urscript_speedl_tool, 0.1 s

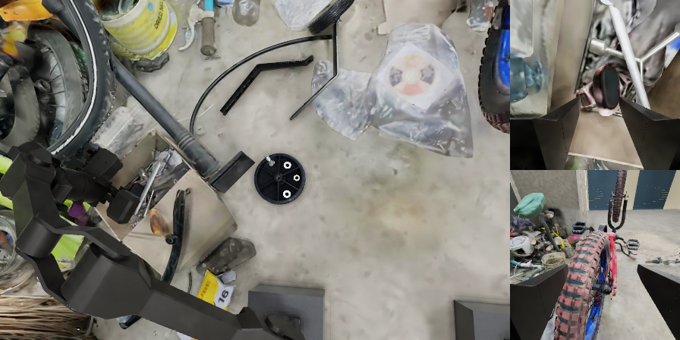R 291 195 167, 3 21 98, 100 2 -3, 86. L -482 670 93, 0 100 0, 86 0 -51, 47. Camera 743, -23 95 19, 97 23 0

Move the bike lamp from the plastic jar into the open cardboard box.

speedl(in_tool([0.000, 0.000, 0.000, 0.00, 0.00, 0.00]), a=5) # right
rq_move(1) # right
speedl(in_tool([-0.005, 0.036, -0.277, 0.00, 0.00, 0.00]), a=5) # left
rq_move(113) # left
